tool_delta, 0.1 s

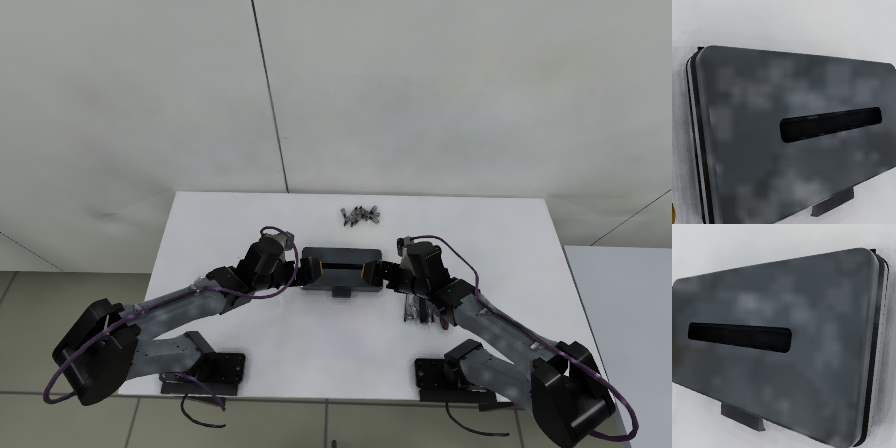R 124 852 361, -56 68 48, 80 59 10, 93. L -80 849 371, 58 67 46, 80 -58 -16, 93. Camera 947, 1 86 51, 100 -1 0

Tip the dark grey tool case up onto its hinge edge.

R514494499503511500500 L508503499498508499500
